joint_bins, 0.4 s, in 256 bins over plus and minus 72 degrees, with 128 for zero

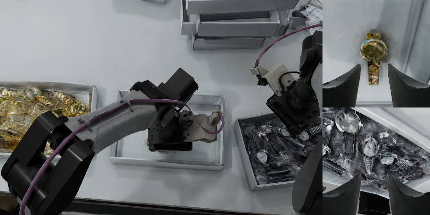R joints -8 111 90 -70 0 -54, 336 -306 87, -1 -1 -100, 72 -69 0, 41. L joints -36 110 73 -44 13 49, 287 10 23, 1 -29 -96, -100 -7 1, 41. Camera -2 -16 861, 42 5 -91, 11 -99 0

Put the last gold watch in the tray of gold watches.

128 128 139 117 128 128 117 128 128 129 127 128 128 119
